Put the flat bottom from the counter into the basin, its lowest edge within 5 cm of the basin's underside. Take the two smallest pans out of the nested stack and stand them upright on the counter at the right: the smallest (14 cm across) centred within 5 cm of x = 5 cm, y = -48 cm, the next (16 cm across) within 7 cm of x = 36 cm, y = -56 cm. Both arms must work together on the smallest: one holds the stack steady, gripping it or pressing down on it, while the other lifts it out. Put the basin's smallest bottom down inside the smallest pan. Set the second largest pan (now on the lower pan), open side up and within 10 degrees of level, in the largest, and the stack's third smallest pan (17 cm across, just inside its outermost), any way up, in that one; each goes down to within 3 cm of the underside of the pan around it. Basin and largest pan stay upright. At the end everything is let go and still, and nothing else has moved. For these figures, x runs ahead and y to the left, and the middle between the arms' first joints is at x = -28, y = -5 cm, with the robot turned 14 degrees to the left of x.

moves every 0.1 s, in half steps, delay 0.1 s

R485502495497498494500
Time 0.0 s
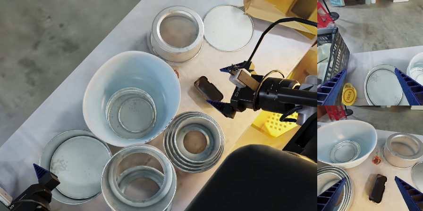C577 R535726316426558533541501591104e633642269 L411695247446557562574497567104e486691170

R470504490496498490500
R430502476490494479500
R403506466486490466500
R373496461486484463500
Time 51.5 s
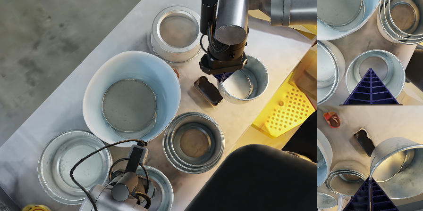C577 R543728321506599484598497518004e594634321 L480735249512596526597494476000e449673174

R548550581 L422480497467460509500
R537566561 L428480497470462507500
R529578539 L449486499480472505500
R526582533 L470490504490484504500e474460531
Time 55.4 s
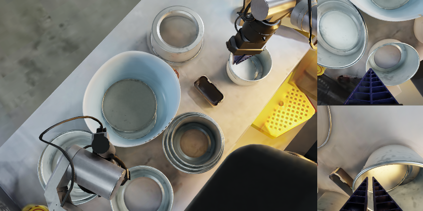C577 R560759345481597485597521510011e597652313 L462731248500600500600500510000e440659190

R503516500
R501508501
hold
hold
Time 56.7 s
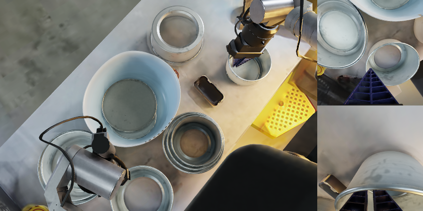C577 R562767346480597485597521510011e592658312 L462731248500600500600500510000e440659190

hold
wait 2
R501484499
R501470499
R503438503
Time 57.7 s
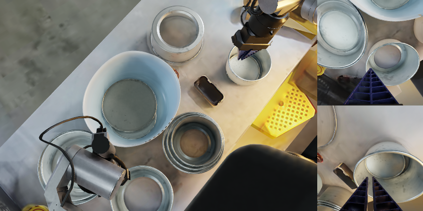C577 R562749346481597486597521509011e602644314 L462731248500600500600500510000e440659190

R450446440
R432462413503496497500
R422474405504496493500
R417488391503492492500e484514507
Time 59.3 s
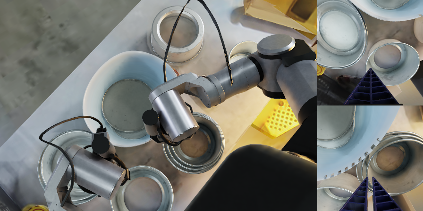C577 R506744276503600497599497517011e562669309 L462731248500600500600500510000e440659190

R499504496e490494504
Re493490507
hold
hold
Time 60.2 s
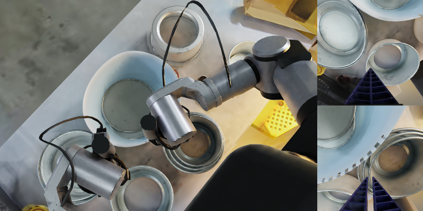C577 R506747274503600497599497516011e560669308 L462731248500600500600500510000e440659190

R500518497
R500518497e493498501
R500516497e491496503
R501514501
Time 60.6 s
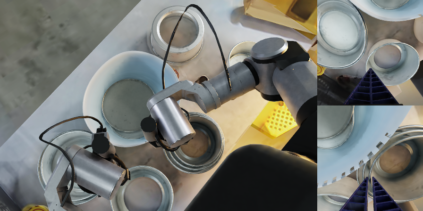C577 R506751274503600497599497516011e560670307 L462731248500600500600500510000e440659190

R501508501
hold
hold
hold
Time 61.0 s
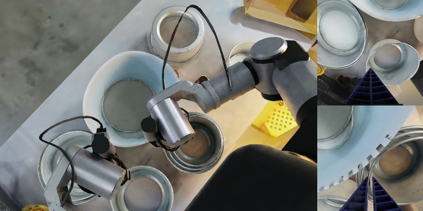C577 R506752274503600497599497516011e560670308 L462731248500600500600500510000e440659190

R499500499501500499489
R500500500501500499489
hold
hold
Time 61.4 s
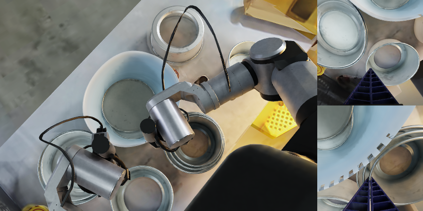C577 R506752274504600497599497516004e559670307 L462731248500600500600500510000e440659190

hold
R500488500
R500474500
R497452500
R496436501
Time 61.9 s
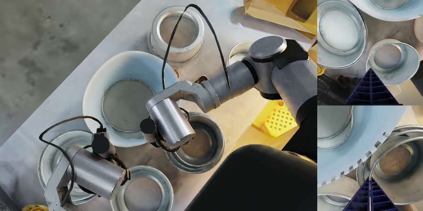C577 R506748274505600497599496516004e559668308 L462731248500600500600500510000e440659190

R494416500
R494404500
R493424501e481452532
R493448501e482450531
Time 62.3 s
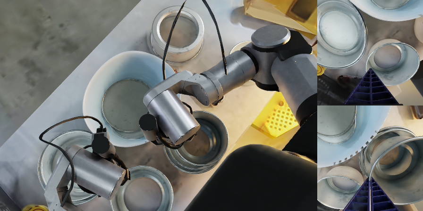C577 R506732273505600497599496516004e557663312 L462731248500600500600500510000e440659190

R497474503
R499492501
hold
hold
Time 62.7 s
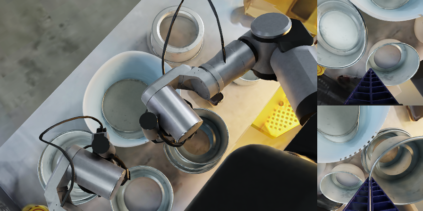C577 R506727274504600498599496516004e555658316 L462731248500600500600500510000e440659190

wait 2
R510500510500496500497
R518500522
R540500550500492500497
R558500572499486501497e577444537
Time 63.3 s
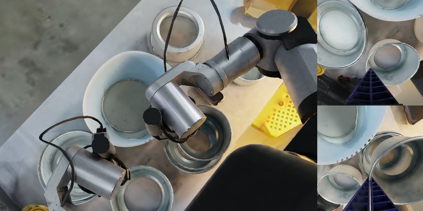C577 R509727278504600497598496519004e560655318 L462731248500600500600500510000e440659190

R572500592500486500497e593432533
R578500598501484499497
R575500603501484499497
R569500606500484500497
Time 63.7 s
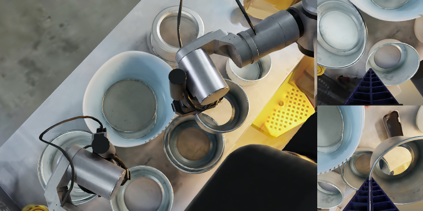C577 R524727296504600497595497532004e578643323 L462731248500600500600500510000e440659190

R557500614503484500497
R550500621507484499497
R535500628513480499497
R523502631518478499497
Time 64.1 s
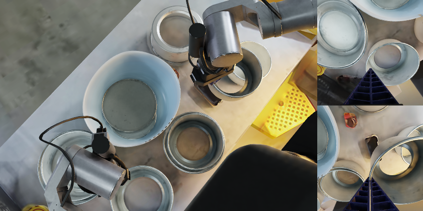C577 R536727320505600501588495547004e589632323 L462731248500600500600500510000e440659190

R510502632520478498497e497506500
R505500632518476496497e490516501
R496502629517476497497
R496500631518478499497
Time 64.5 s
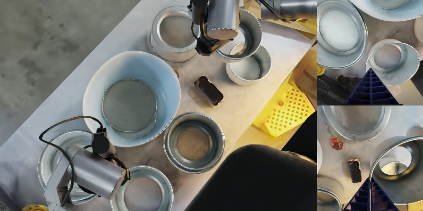C577 R538728348505599515577486562004e588632323 L462731248500600500600500510000e440659190

R496500631517478500497
R499502632518478499497
R498518616517480497497
R498534599514482497497
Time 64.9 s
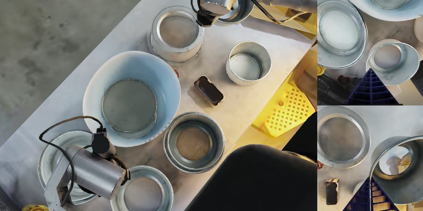C577 R537729375502596529564477573004e583636324 L462731248500600500600500510000e440659190

R500554566507492499497
R503566547
R502574528
R504570524
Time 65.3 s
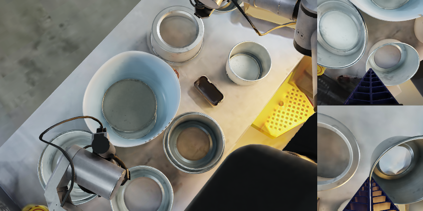C577 R536741387500594533559474576004e573644323 L462731248500600500600500510000e440659190

R504550516
R504530510
R503520509
R500518503
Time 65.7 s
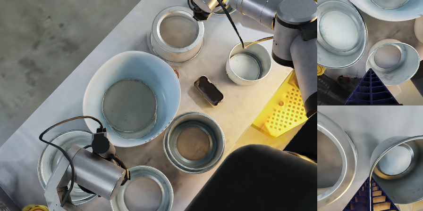C577 R536750390501594533560473576004e564651321 L462731248500600500600500510000e440659190

R500516503
R499516501
R499508501
hold
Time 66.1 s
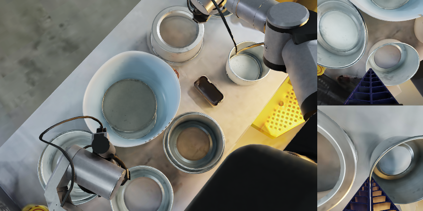C577 R537754390501594533560473576004e561653319 L462731248500600500600500510000e440659190

hold
hold
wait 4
R500500500500500500519 L510502507503500500514
R500500500500500500519 L520504514504498499510
